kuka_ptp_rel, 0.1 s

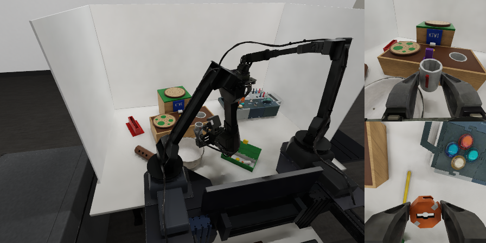R joints 19 10 11 -1 68 8, 373 -167 190, 0 0 -100, 21 -98 0, 45. L joints -83 31 47 -104 -82 9, 231 100 125, 92 34 -19, 35 -93 2, 37. Camera -402 323 664, 79 -17 -59, -21 -98 0

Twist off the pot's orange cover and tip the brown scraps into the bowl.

R: PTP_REL {A1 0.11, A2 -0.02, A3 0.08, A4 0.00, A5 -0.05, A6 0.12}
R: GRIP(0.0)
L: PTP_REL {A1 -0.41, A2 -0.05, A3 0.05, A4 -1.00, A5 -0.22, A6 -0.05}
L: GRIP(0.0)
